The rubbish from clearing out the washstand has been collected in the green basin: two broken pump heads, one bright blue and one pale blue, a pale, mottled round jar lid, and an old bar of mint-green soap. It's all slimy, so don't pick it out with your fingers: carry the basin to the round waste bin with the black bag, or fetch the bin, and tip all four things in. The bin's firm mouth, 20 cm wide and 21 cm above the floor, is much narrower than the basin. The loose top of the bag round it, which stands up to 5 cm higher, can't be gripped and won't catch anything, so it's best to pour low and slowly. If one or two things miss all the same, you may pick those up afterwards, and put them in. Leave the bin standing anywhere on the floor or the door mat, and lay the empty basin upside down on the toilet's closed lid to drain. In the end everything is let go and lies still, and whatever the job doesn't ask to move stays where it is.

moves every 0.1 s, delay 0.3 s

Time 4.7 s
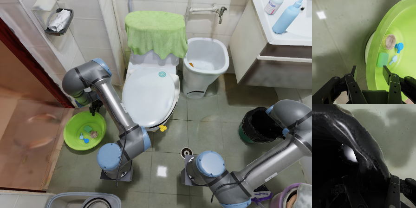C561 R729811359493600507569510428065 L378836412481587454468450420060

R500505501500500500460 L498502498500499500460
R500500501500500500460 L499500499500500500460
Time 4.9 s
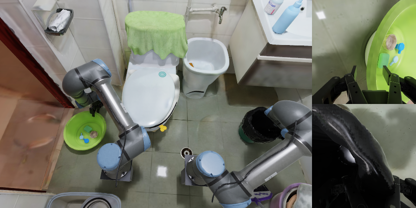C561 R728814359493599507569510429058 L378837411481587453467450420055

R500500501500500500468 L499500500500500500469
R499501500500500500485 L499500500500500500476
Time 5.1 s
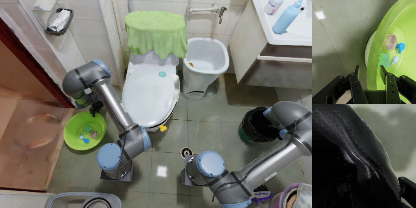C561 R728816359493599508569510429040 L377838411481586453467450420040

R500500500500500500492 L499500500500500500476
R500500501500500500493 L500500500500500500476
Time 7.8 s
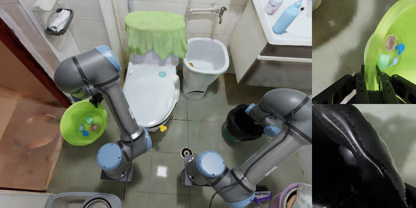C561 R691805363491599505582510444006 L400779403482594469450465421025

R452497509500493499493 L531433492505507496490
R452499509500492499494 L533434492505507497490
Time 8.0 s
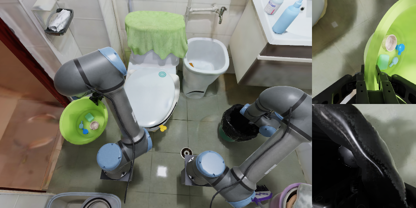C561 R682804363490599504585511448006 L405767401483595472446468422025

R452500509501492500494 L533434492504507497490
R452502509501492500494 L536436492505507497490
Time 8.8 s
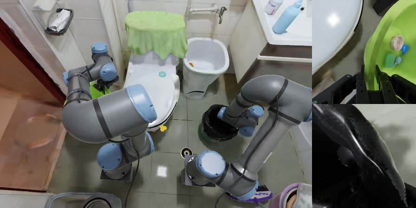C561 R644806368490599502593510466006 L432718396489599487431483430025

R470509505500496500494 L560456495503507497490
R476509504500497500494 L564463495503507497490
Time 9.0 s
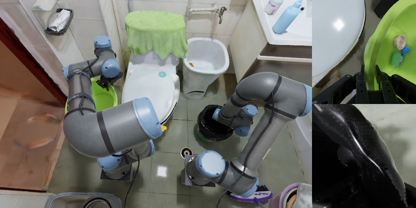C561 R637808369490599502595510470006 L441708395491599490427487433025

R479509503500497500494 L565466495503507497490
R485509503 L568470494502507497490
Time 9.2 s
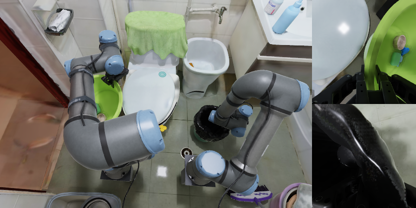C561 R631809370490599502595511472006 L452700394492599491424489436025

R488508503 L569472494502507497490
R492507502500499500494 L571477492502506497490
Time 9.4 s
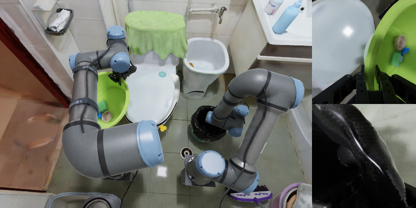C561 R628810370490599502596511474006 L461695394494600493422491438025

R494507501 L571480492502506498490
R496507501 L571483491501506498490
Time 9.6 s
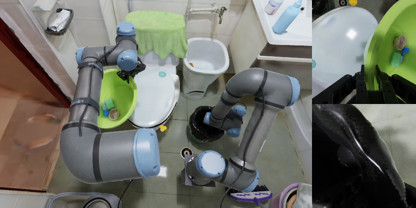C561 R625812371490599502596511475006 L476689393496600495419494442025

R498507501 L571484491501507498490
R499504501501500500540 L559489491501505498490
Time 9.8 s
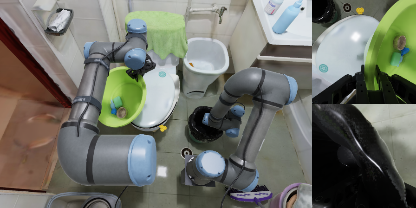C561 R624814371489599501596511476006 L489685392497600497416496445025

R500501501501500500540 L547492493501504498490
R500499501500500500540 L524496496
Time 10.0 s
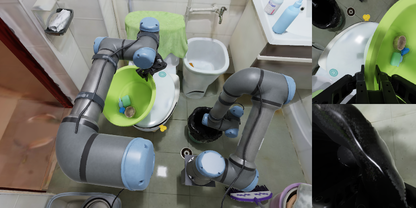C561 R623815371489599501596511476006 L502682391498600497414497449025

R500500500500500499534 L511497499
R500500501500500499521
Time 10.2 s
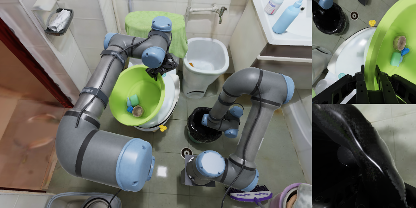C561 R623816371489599502596511476019 L511681390499600498413498451025

R501499501501500499507
hold
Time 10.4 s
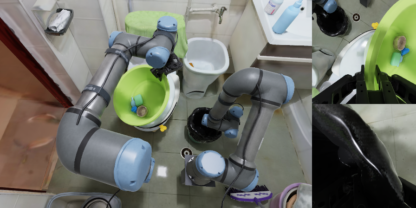C561 R623816371489599501596511476045 L513681389500600498412499452025

hold
hold
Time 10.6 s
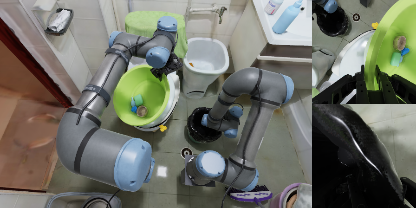C561 R623816371490599502596510476053 L513681389500600498412499452025

hold
R501485500 L511500498500501500490
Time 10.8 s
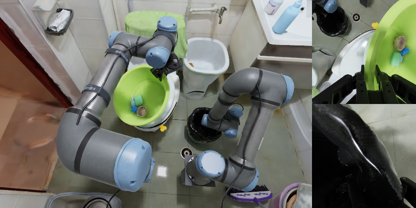C561 R623816371490599502596510476052 L513681389500600498412499452025

R503470499 L521500497500502500490
R507448496 L538501494501503500490
R511438492 L546502493501504499490
R516432486501502502500 L555503490501505499490
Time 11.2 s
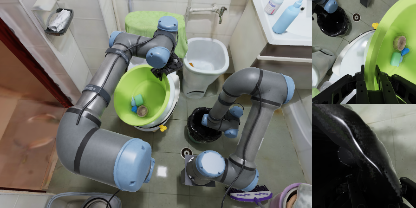C561 R623813371490599502596510476052 L515680389500600498412499452025

R518433482501504503500 L557504490500505499490
R523439473503507505500 L561505489500506499490
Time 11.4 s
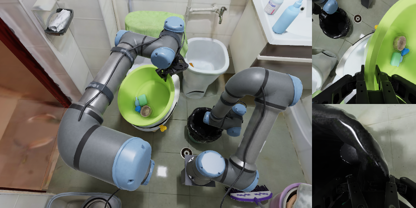C561 R625800369490599502596510476052 L525680388500600499411500455025

R526442468503508505500 L563505489500506499490
R531451460504510506500 L567506488501506499490
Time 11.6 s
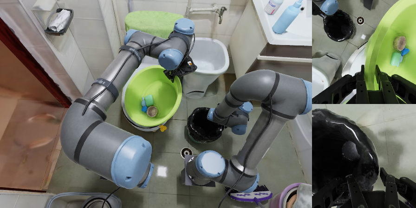C561 R628791367489599502596511475052 L532681387500600500410500457025

R533455457504510507500 L568508488501506499490
R537464452505511508500 L570511488501506498490
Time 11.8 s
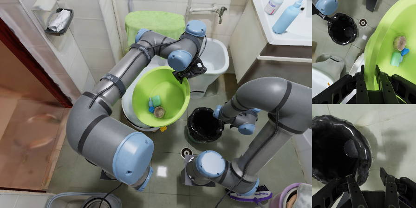C561 R633778361485599505594516469052 L546682385501600500408501461025

R538468450505511508500 L569513489500507498490
R540475448505512508500 L570518489500507497490
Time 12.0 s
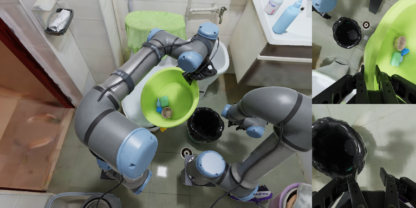C561 R639769353482598508591520464052 L559683383502600501407502465025

R540477447505512507500 L570521489500508498490
R542480446505512508500 L570527490500507497490
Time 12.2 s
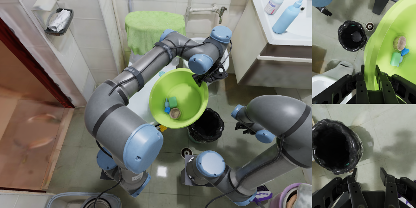C561 R646763345477596513587526458052 L571685381503600501405504468025

R541481446504512508500 L569529490501508497490
R540483450504511507500 L567534491501508496490
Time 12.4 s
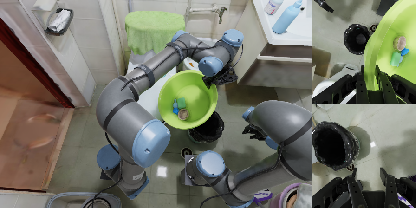C561 R654759335473595517582532452052 L584688380505600501404505473025

R536484453504510506500 L567535491501508497490
R529488463503508505500 L566538492500508496490
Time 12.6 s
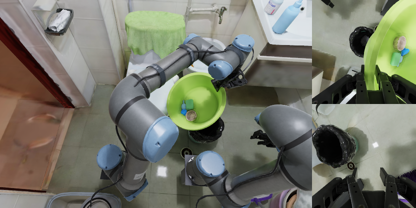C561 R662755326470593522576537447052 L596693379507600501403507478025

R523491471502506504500 L565539491500508495490
R511496486501503502500 L564541491500509494490
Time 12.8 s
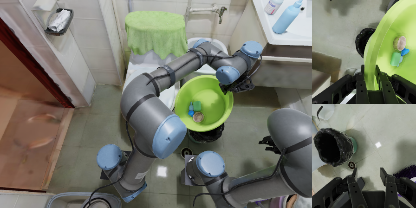C561 R669753317468591526571541443052 L608699378509600501402510483025

R505498494 L564542491500509493490
L563543491500510489490
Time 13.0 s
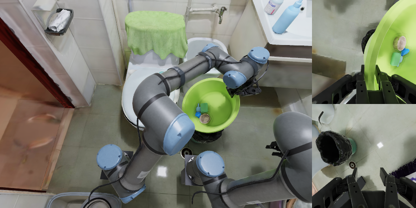C561 R673751313467590528568543441052 L617704377511599501402511486025

L561544491500510486490
L546537491499510479490
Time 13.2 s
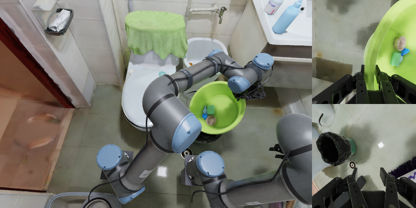C561 R675750310467590529567544440052 L629711376516599501402516492025

L532531492498510475490
L503518493497509471490
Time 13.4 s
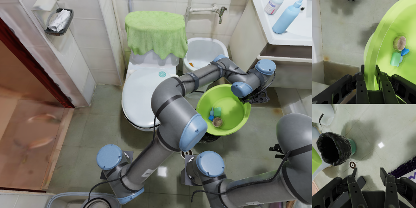C561 R675750310466590529567545440052 L643720375525597500403525500025

L487508497497507470490
L458502499495506471490
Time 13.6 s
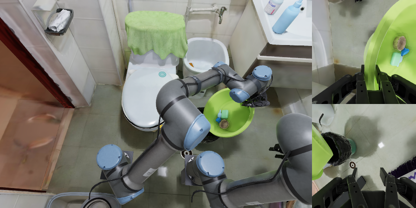C561 R675750310466590529567545440052 L650727373539592497408540505025

L444497502495506471490
L445495504496505478490
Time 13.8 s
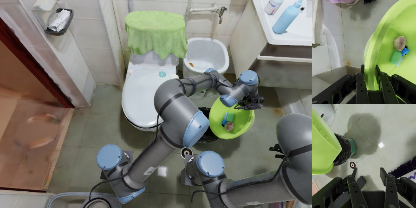C561 R675750310466589529567545440052 L649729372556583493418556509025

L460495503497504484490
L473496504498503490490
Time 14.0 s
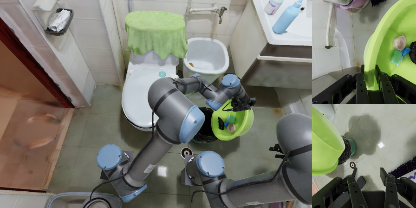C561 R675750310466589529567545440052 L642729371566574490427567510025

L475497504498502491490
L477496504499501492490
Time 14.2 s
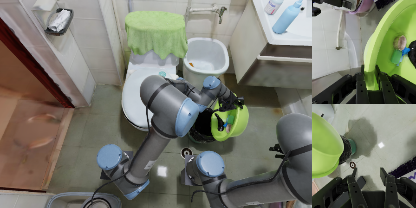C561 R675750310466589529567545440052 L632728372576564486437577511025

L478497504498501492490
L478497504498501492490
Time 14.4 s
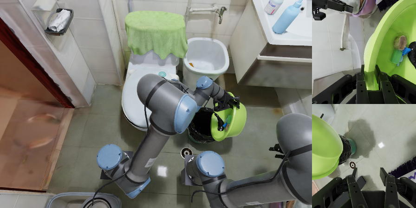C561 R675750310466589529567545440052 L627728372580558484443582511025

L478497505498502491490
L478499505498502492490
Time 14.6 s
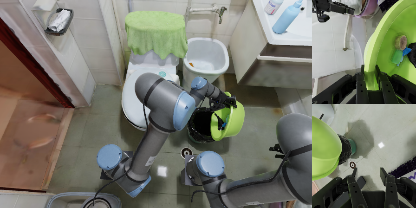C561 R675750310466589529567545440052 L623727373583554483447584511025

L479499505498502492490
L478499505498501492490
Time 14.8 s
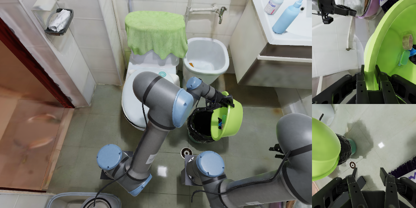C561 R675750310466589529567545440052 L619726373585549482452587510025

L477499505498501491490
L476498506497501492490
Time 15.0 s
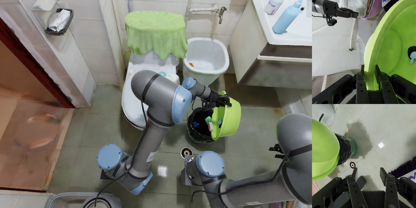C561 R675750310466589529567545440052 L615726374587544480457590510025

L476498506497501492490
L484499504498501495490
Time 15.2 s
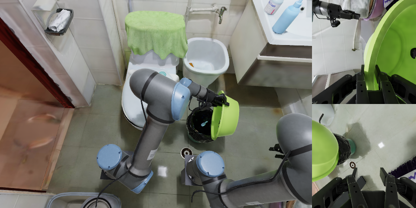C561 R675750310466589529567545440052 L611725375590539479462592510025

L493501502
hold
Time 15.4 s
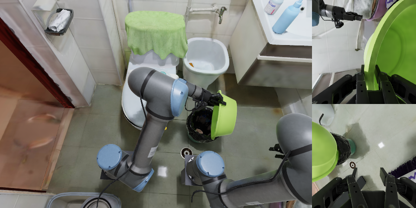C561 R675750310466589529567545440052 L607724376591534478467594508025

hold
hold
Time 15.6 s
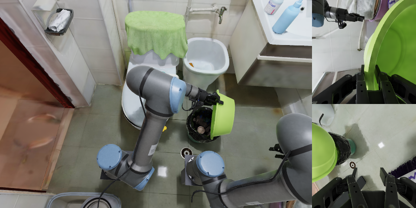C561 R675750310466589529567545440052 L605724376592532477469595508025

hold
hold
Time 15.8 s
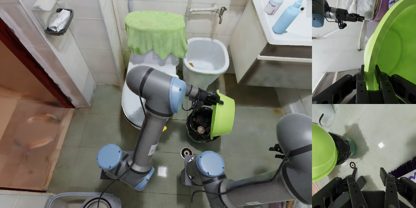C561 R675750310466589529567545440052 L605724376592532477469595508025

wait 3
L491494503500500502490
L482489506501501503490
L471480510502503503490
L467477512502504503490
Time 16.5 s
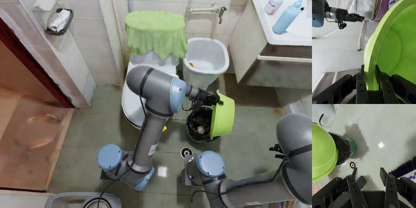C561 R675750310466589529567545440052 L605725376592532477468595507025

L463473513501504503490
L462474513501503503490
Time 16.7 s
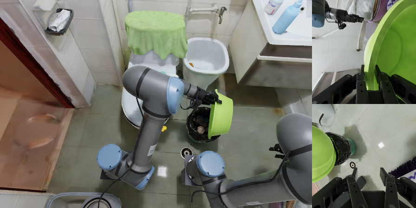C561 R675750310466589529567545440052 L600722378591535476466594508025

L461474513501503501490
L461475512
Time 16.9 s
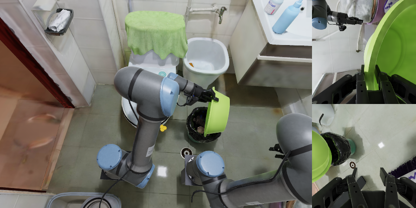C561 R675750310466589529567545440052 L593717380589537474464593510025

L460474512500502499490
L459474513500502498490
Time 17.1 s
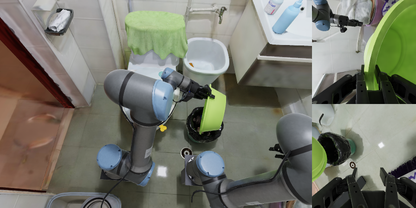C561 R675750310466589529567545440052 L588714381588538472463593510025

L458473514500502497490
L458473514500502496490
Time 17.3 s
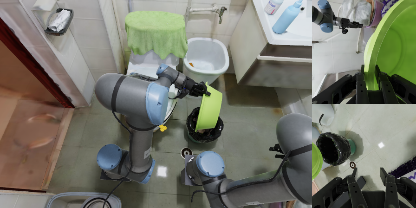C561 R675750310466589529567545440052 L581710383588538471464593511025

L458472514499500494490
L457473514498500493490
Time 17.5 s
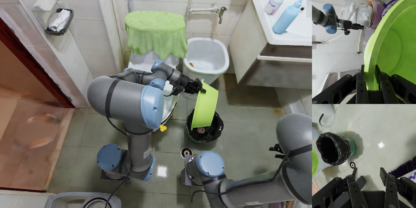C561 R675750310466589529567545440052 L571704386588536469465593511025

L457473514497498491490
L456473515497498491490
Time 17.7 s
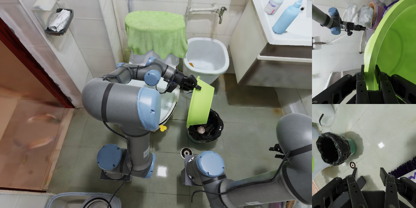C561 R675750310466589529567545440052 L563699388589533468468594510025

L455473515497496489490
L454472516497495488490
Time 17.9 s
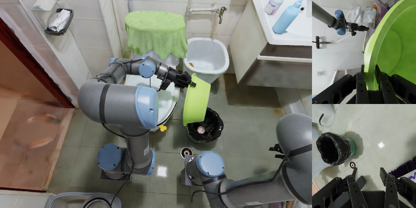C561 R675750310466589529567545440052 L556695390591528469473596508025

L453472516496493486490
L452470516496492485490
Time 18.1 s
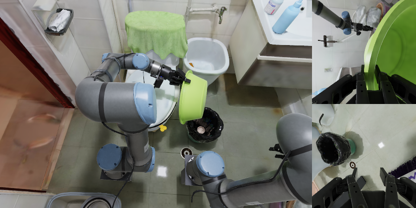C561 R675750310466589529567545440052 L547690393593521470479598506025

L446470519496491483490
L441471521497490482490
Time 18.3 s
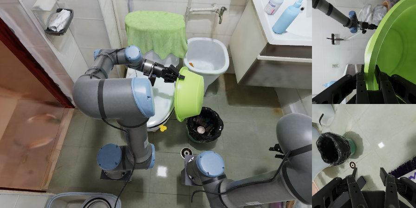C561 R675750310466589529567545440052 L541686395595515473486599503025

L435476525497490482490
L434480526498489483490
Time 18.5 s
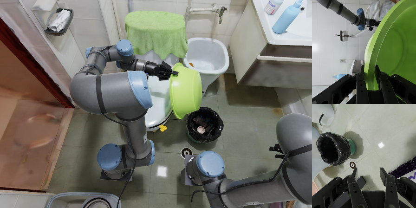C561 R675750310466589529567545440052 L530679398598502479498600500024

L432493527499489485490
L431502525499488486490
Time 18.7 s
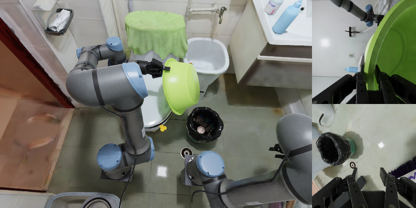C561 R675750310466589529567545440052 L518674402598490486510599498024

L439519516500489488490
L447529509500489490490
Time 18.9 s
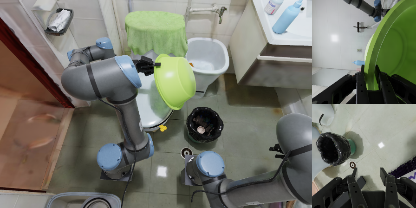C561 R675750310466589529567545440052 L506672407598480493520598499024

L462537500500491493490
L470537496500492494490
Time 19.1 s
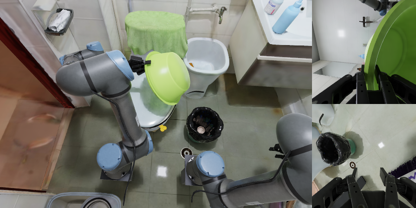C561 R675750310466589529567545440052 L493674410596472500528596500024

L473536494500496499514
L470535495500498503500
